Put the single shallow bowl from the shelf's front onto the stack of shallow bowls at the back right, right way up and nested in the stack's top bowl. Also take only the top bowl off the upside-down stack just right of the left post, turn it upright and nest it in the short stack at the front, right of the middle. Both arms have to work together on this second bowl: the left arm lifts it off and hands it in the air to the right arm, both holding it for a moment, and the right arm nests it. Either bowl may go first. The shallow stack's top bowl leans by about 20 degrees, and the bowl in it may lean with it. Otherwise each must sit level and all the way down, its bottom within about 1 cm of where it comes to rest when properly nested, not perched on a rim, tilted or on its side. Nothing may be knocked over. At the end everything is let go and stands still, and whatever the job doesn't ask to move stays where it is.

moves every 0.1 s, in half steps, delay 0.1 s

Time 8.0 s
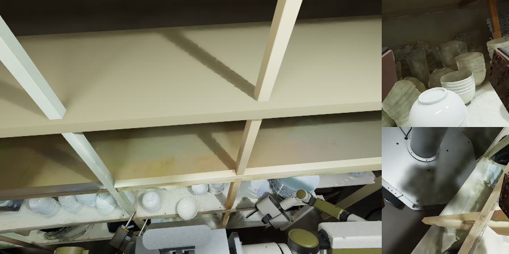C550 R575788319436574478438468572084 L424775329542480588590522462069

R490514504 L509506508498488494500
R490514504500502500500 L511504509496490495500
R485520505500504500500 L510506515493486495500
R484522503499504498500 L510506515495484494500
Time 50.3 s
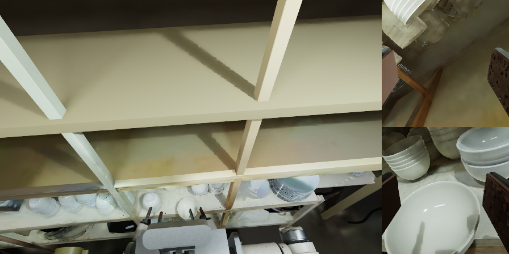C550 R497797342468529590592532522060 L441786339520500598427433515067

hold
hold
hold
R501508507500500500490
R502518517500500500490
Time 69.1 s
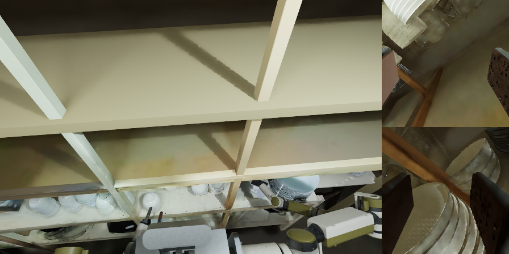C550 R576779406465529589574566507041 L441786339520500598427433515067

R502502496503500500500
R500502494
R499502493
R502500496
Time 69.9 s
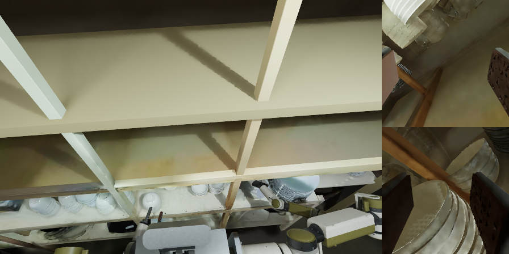C550 R576779404465528590574566508041 L441786339520500598427433515067

hold
hold
hold
hold
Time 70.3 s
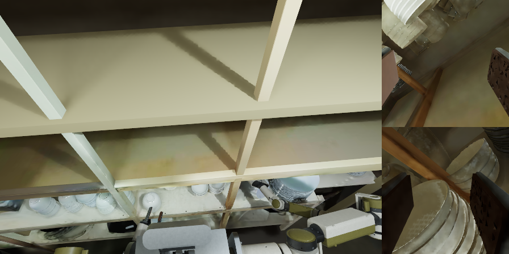C550 R576778404465528590574566508041 L441786339520500598427433515067

hold
hold
hold
hold
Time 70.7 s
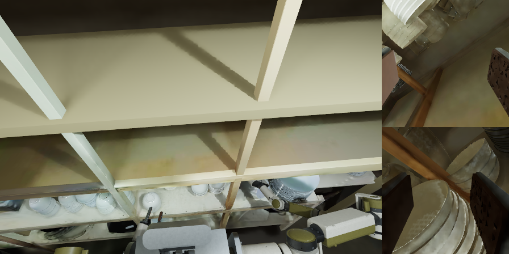C550 R576778403465528590574566508041 L441786339520500598427433515067

hold
hold
hold
hold
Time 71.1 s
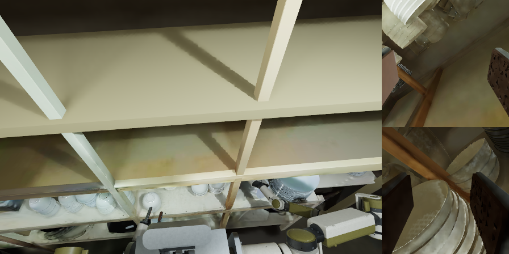C550 R576778403465528590574566508041 L441786339520500598427433515067

done
